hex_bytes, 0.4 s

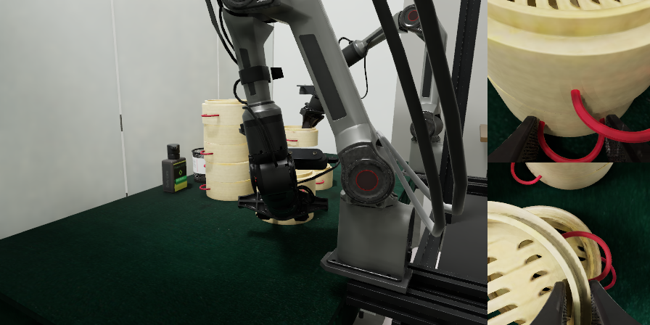R 212 155 1200, -32 92 25, 63 1 78, 14. L 81 257 684, 13 56 82, 99 -1 -15, 43. Camera 289, 0 22 98, 100 0 0

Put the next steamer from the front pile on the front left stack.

72059E72B85C80F6F4FFF7FF8087FF800800800FFF
